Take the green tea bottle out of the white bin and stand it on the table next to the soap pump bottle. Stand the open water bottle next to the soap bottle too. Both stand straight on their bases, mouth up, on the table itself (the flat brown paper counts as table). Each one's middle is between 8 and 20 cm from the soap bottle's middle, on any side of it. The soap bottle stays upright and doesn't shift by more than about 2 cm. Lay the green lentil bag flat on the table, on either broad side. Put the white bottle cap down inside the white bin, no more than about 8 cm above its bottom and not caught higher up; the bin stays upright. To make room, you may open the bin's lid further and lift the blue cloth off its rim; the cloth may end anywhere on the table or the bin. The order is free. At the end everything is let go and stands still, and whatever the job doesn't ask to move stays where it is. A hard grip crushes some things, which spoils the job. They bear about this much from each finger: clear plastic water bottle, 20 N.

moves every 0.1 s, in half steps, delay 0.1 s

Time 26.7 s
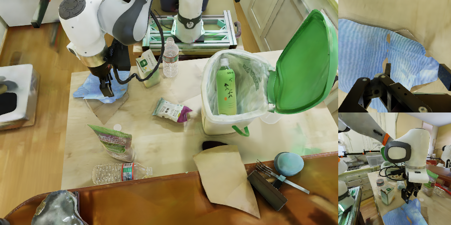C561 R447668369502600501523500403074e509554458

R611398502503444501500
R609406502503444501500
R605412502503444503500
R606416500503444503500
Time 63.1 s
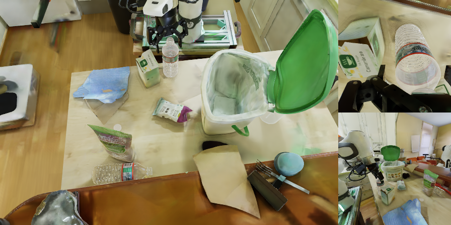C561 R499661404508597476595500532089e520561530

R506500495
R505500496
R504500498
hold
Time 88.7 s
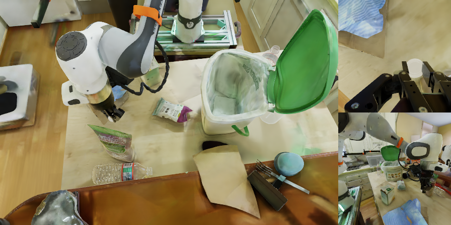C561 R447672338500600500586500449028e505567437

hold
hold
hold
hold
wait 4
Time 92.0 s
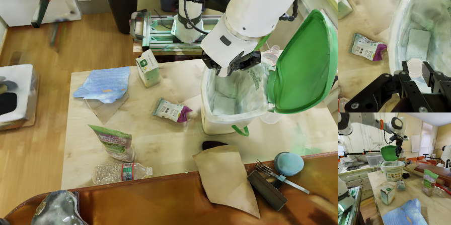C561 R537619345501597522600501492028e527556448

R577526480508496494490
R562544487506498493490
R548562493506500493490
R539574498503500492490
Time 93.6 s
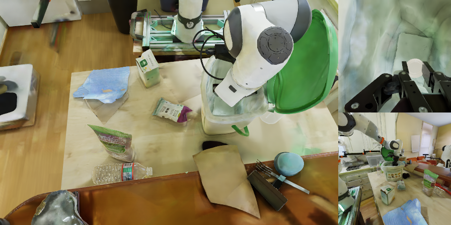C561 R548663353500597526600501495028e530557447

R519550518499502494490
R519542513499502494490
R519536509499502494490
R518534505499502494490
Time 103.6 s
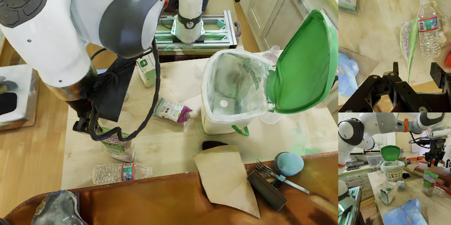C561 R453631316500600500481500402054e503581423

R500564491501512502500
R502568495501510502500
R503562501501506502500
R500550504
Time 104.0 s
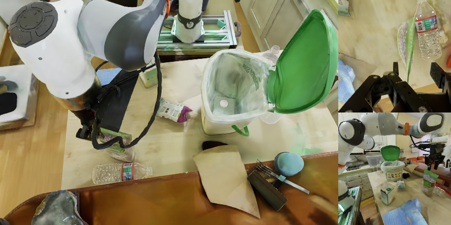C561 R453640314500600500476500403054e503581422

R502538508
R502526510
R502520510
R502518510
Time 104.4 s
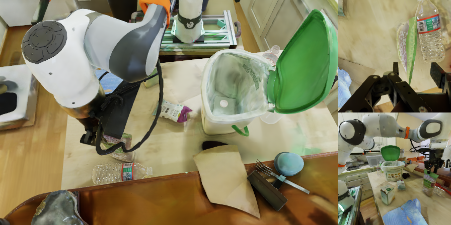C561 R453646314500600500475500403054e504581423

R504518509
R503518507
R503516507
R503510507
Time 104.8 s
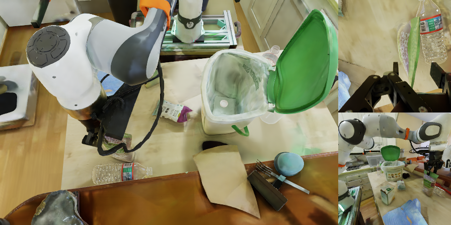C561 R453648314500600500475500403054e505580423

R503504507
R503500505
R503498505
R501498506
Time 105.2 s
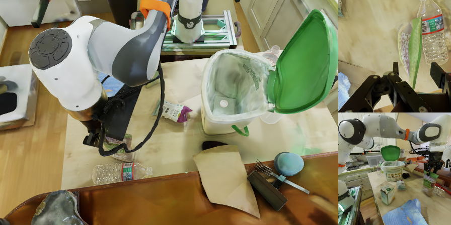C561 R453649314500600500475500403054e505580423

R500500504
hold
hold
hold
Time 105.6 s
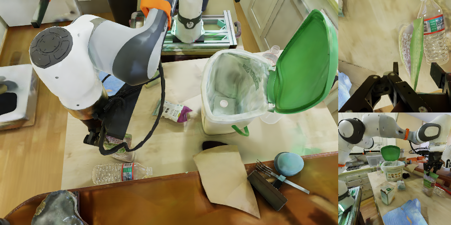C561 R453649315500600500475500403054e505579423

hold
hold
hold
R498500501500500500460
R498500501500500500460
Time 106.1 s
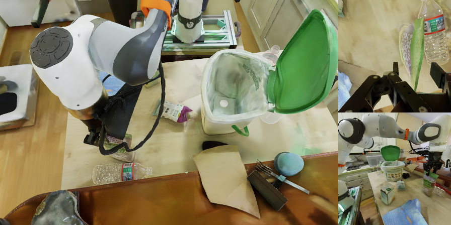C561 R453649315500600500475500403051e505579423

R498500501500500500460
R500500500500500500460
R500500500500500500470
R500500500500500500480
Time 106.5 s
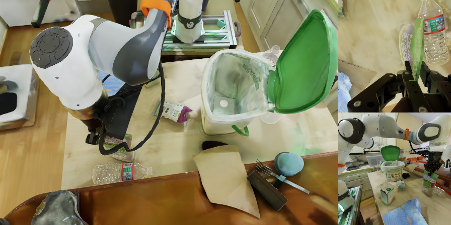C561 R453649315500600500475500403011e505579423

R500500500502500499489
R500498500500500500495
R500498500500500500495
R500498500500500500495
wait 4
R500476500
R500454500
R500432500
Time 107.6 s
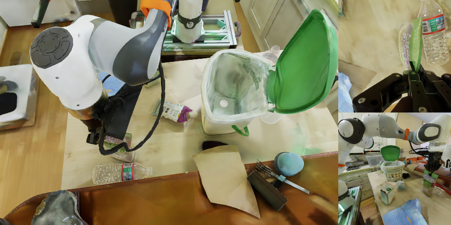C561 R453649315500600500475500403005e505579424

R500412500
R497424499
R495446498
R495470498
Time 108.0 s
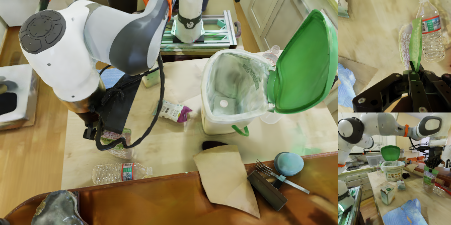C561 R454640315500600500475500403005e505579424

R495484498
R497488497
R497488497
R496490495
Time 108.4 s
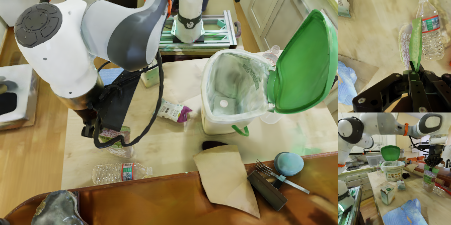C561 R454638316500600500475500403005e504579424

R497492493
R497498493
R499502494
R500504496
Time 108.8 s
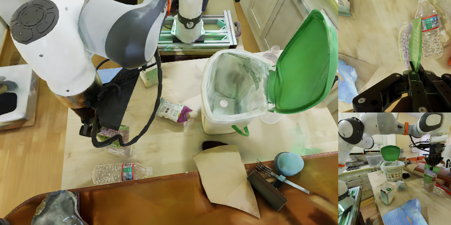C561 R453637315500600500475500403005e504580423

hold
hold
hold
R502498504
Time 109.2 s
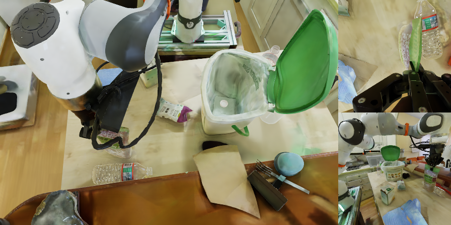C561 R453638314499600500475500403005e504581423

R503498503
R503498503
R503498503
R503498503
hold
R512468501502484499495
R521440502502468499495
R536420497500452500495
R544416491498444501495
R554428488499440503495
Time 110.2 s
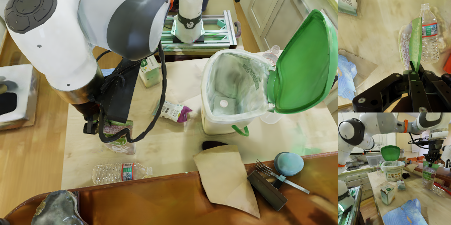C561 R458628315501600500492500400005e504581422

R560438488499440503495
R565452488499440503495
R572460489502440504495
R578474493502438504495
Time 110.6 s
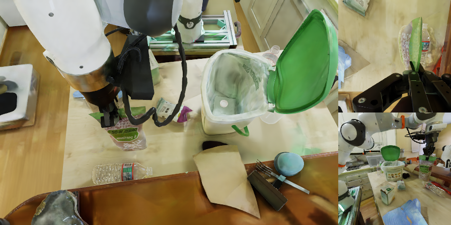C561 R468619314502600500520499402005e506581422

R583482495502438504495
R587496497500438504495
R588508505502440504495
R586526511502440504495
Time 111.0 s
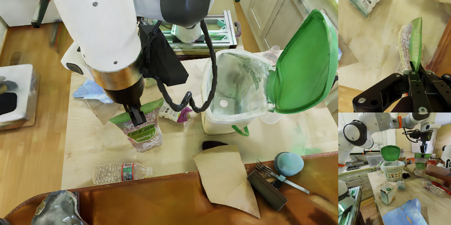C561 R481616312501600500547499412005e510579423

R584540514501440502495
R576560516499438503495
R566576518499438503495
R541562518499456503495
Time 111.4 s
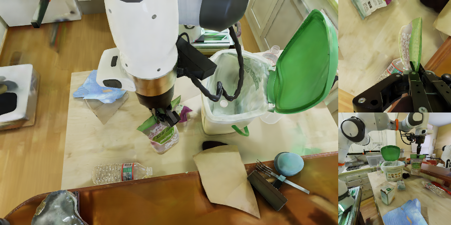C561 R494622311501600500570499429005e515573427

R530570521499456503495
R521578521499454503495
R513566518497462503495
R505576520497460503495
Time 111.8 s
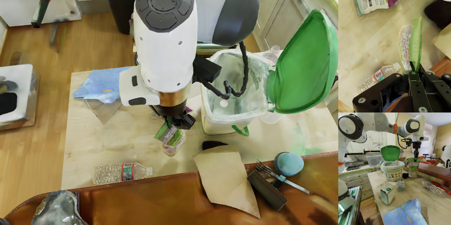C561 R499632313501600501583500444005e517569430

R497584521497456503495
R492574521496460502495
R475560527492472493495
R457544531490482483495
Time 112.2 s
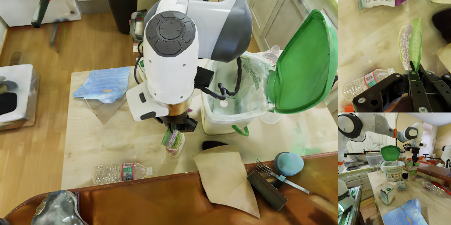C561 R499643314501600501591500459005e517568432

R444530532486488474495
R441524534482494466495
R443520533481496463495
R447522533480498461495
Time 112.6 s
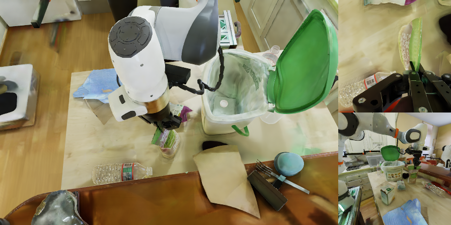C561 R490647318514599497592485462005e512566435

R448522531479498459495
R449524528476500458495
R446526527475500456495
R446528525475502456495
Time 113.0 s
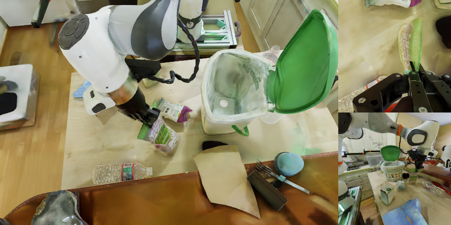C561 R481650322534593489586464465005e505566438

R447532523475502456495
R447536520477502455495
R451542518479500455495
R451544514479500455495
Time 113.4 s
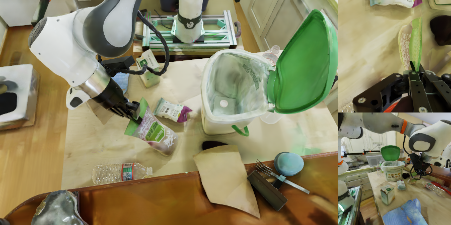C561 R473654327552583480577444469005e497567439

R452548511479500455495
R450548506479502455495
R448554502482502460526
R447558500482502466526
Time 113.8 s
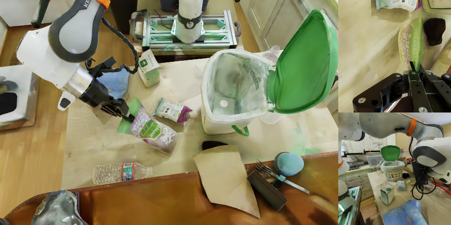C561 R466661331568569474563427474006e488573438

R448568498486502475524
R451576498489500481515
R457578498491500486505
R464574494493500490500
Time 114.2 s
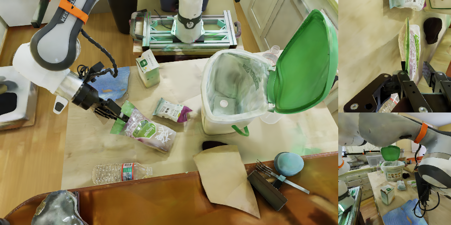C561 R459669333574561472556420477031e481580437

R471566494494502492500
R479548492495502494500
R481542493496502495500
R483538492
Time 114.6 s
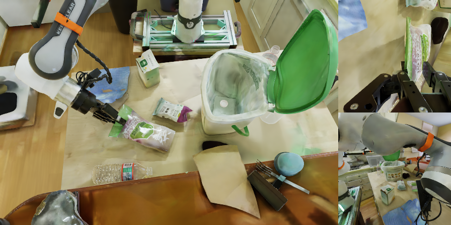C561 R456676334575559471555419478031e477586435

R484538494
R485538496
R484540499
R484540499
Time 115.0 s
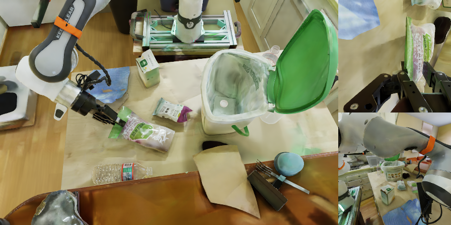C561 R456678334576559471555419478031e476588435

R484540499
R484538499
R486532498
R488528497
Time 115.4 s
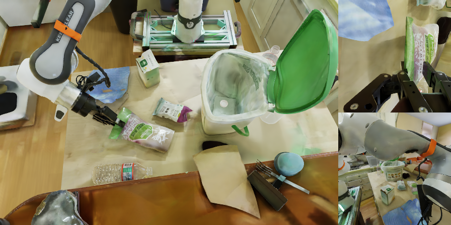C561 R455680334576558471554419478031e475589434

R489524496
R489522496
R491520495
R492516497
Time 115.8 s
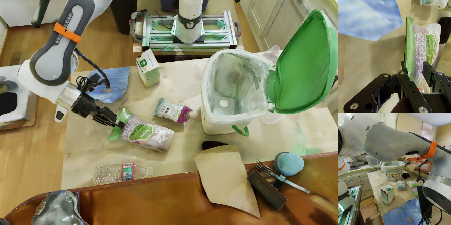C561 R454682334576557470553418479031e475590434

R494510496
R497502497
hold
R500496500
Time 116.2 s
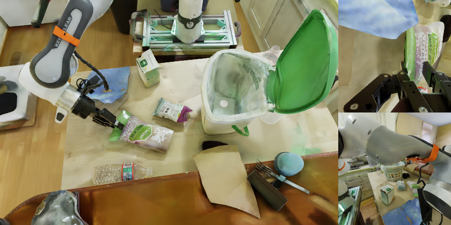C561 R453684334576557469553418479031e474592433

hold
hold
hold
R503498501
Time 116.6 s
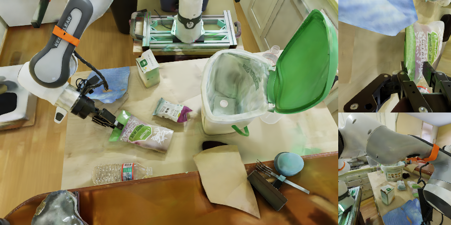C561 R453684333576557470553418479031e474592433

R503498501
R503498501
R503498501
R481498511
R460498518
R440494528
R428492531
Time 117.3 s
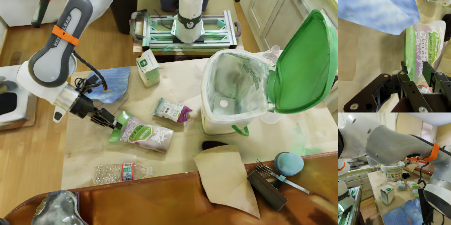C561 R450683335575558469554419478031e473592434

R442450522501490497500
R460412514501480497500
R498392490504470498540
R528388470505466502540
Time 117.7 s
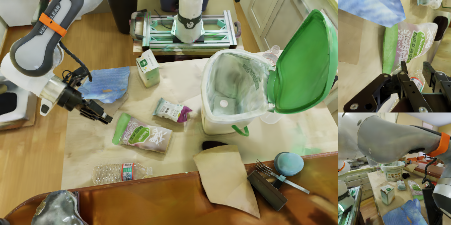C561 R445670337578556472553417484034e472594434

R549424458506476504540
R553462458506488504540
R547494467508498503536
R537504481507502501526
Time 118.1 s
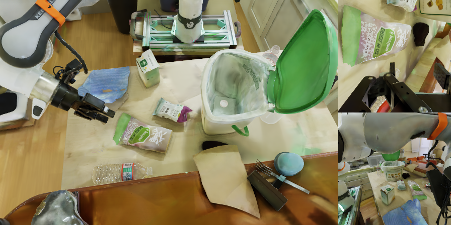C561 R454657329580556480555417489072e474594432

R520506491505504502516
R520484491505520502507
R524464489505536502500
R522466496504532500500
